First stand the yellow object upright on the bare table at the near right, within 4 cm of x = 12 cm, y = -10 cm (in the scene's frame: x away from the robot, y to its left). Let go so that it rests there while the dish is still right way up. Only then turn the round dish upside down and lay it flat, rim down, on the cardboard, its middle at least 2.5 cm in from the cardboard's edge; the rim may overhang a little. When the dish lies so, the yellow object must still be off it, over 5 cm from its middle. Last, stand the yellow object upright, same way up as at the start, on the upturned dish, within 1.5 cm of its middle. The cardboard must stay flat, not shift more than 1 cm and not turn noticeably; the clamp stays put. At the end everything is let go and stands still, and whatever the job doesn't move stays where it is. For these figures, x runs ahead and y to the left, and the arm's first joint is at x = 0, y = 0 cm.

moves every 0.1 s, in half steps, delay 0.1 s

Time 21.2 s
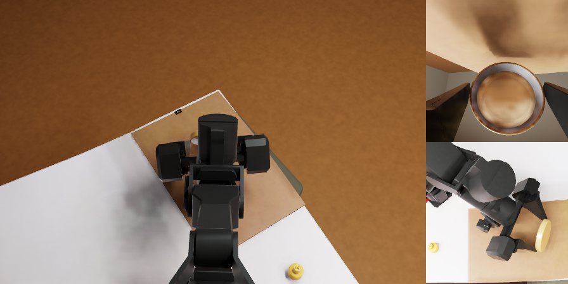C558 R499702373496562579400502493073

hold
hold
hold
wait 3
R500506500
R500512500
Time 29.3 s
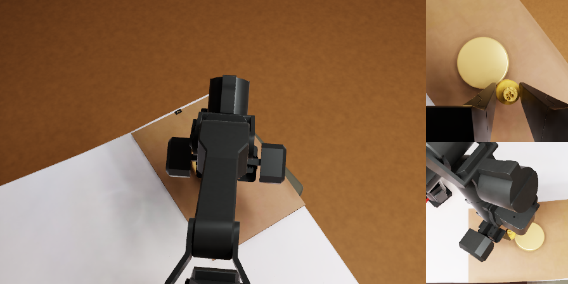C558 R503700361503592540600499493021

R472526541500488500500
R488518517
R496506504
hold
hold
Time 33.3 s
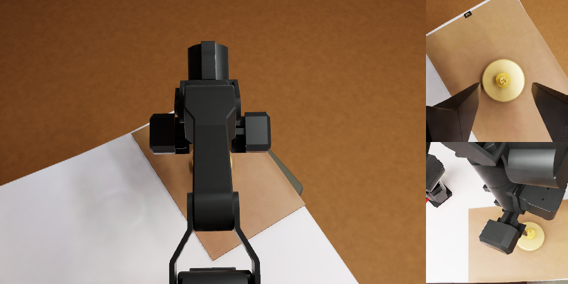C558 R497691366500592539600500501052

done
